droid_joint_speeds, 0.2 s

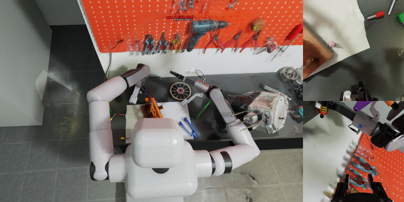R joints 22 52 -21 -100 -67 -33 -7, 525 -121 280, 61 79 -3, -42 35 84, 43. L joints -98 6 128 -53 25 -56 -40, 550 93 58, 15 11 -98, 31 94 15, 50. Camera -117 42 1152, 47 -3 -88, -5 -100 1

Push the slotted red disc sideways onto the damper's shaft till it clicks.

[0.00, 0.00, 0.00, 0.00, 0.00, 0.00, 0.00, 0.38, 0.13, 0.00, -0.11, 0.14, -0.11, -0.09, -0.21, 0.47]
